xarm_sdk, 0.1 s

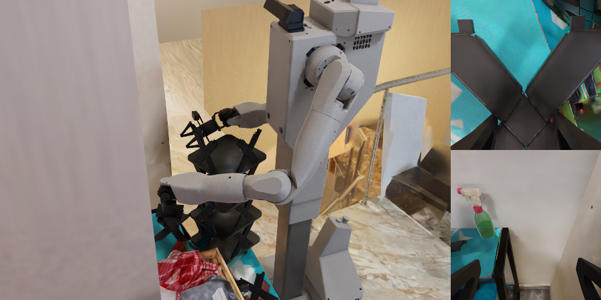R 443 -242 270, 93 1 -36, 0 -100 -2, 89. L 593 53 72, -5 -10 -99, -92 40 1, 51. Camera 879 1502 1443, -28 -78 -56, -94 34 0
right.set_servo_cartesian([442.9, -241.5, 270.4, -176.4, -68.8, -3.3])
right.set_gripper_position(842)
left.set_servo_cartesian([592.9, 52.9, 71.8, 179.6, -6.3, -113.7])
left.set_gripper_position(478)

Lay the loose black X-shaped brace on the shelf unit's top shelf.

left.set_servo_cartesian([594.7, 51.9, 75.6, 179.3, -6.3, -113.6])
left.set_gripper_position(102)
